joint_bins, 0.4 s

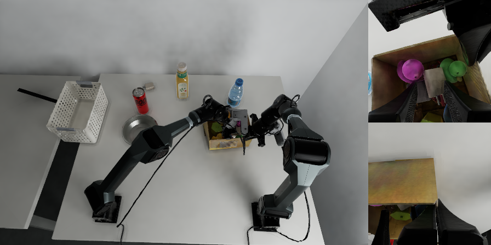R joints -8 101 -64 28 68 63, 286 -244 92, -8 43 -90, -99 -12 3, 3. L joints -52 142 -129 -16 52 49, 343 -197 81, 16 -53 -84, -98 3 -20, 43. Camera -167 -8 939, 52 3 -85, 5 -100 -1

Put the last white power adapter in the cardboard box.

128 128 128 128 128 128 0 136 107 146 146 135 86 118
